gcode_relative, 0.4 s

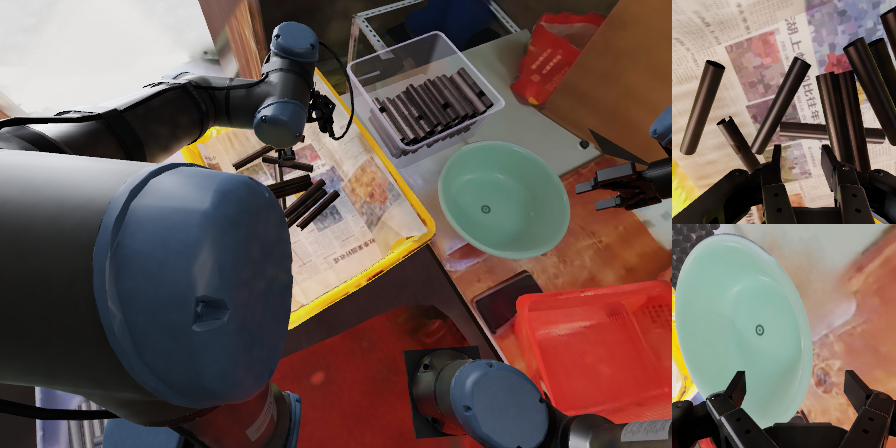R 364 -584 137, 13 52 -85, -20 -82 -53, 88. L 535 85 85, -2 19 -98, -98 -18 -1, 38. Camera 79 0 752, 38 -5 -92, -6 -100 3

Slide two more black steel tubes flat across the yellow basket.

T2 G91 G1 X-49.8 Y-1.7 Z-0.1 A3.8 B-3.5 C9.3 S38.4
